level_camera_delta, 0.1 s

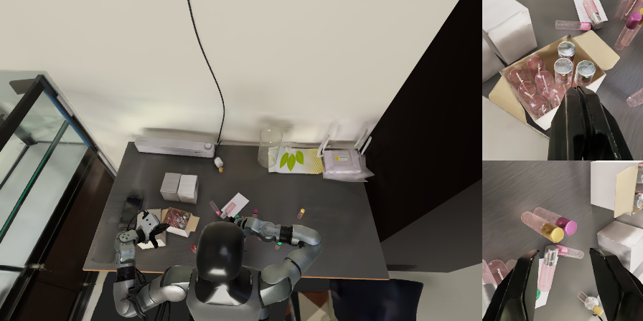R -42 973 341, -55 81 22, -74 -59 33, 37. L -277 970 348, 66 55 52, 62 0 -78, 0. Camera 1103, 1 83 56, 100 -1 0

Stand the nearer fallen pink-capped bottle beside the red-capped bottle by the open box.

R568520510521484458501 L500500500500500500500
